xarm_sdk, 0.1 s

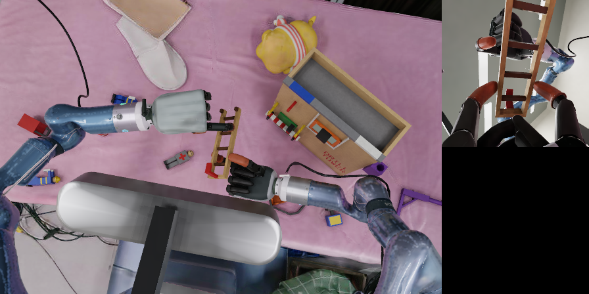R 366 -14 254, 9 74 67, 4 67 -75, 47, tips 29 97 122, 23 136 141, 4 69 73, -14 77 67, -32 79 67. L 418 14 283, 12 -60 -79, 9 -78 61, 57, tips -16 85 129, -3 134 152, 7 71 81, 25 77 72, 45 80 77. Camera 228 -36 1111, 18 4 -98, 20 -98 0
right.set_servo_cartesian([366.2, -14.1, 254.3, -48.2, 1.7, -5.6])
right.set_gripper_position(384)
right.move_thumb(28.8, 97.0, 122.4)
right.move_index(22.6, 135.9, 140.5)
right.move_middle(3.6, 68.9, 73.3)
right.move_ring(-13.6, 77.4, 67.5)
right.move_little(-32.5, 79.4, 67.3)
left.set_servo_cartesian([418.0, 14.2, 282.8, 142.0, -2.3, 8.5])
left.set_gripper_position(490)
left.move_thumb(-16.4, 84.7, 128.7)
left.move_index(-3.3, 134.4, 151.6)
left.move_middle(7.0, 71.4, 80.7)
left.move_ring(24.7, 76.8, 71.6)
left.move_little(45.1, 79.7, 77.1)

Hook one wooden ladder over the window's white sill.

right.set_servo_cartesian([366.9, -19.5, 261.5, -47.0, 4.5, -7.0])
right.set_gripper_position(0)
right.move_thumb(28.8, 97.0, 122.5)
left.set_servo_cartesian([419.9, 9.0, 303.4, 141.8, -3.9, 8.0])
left.set_gripper_position(551)
left.move_index(-3.3, 134.3, 151.6)
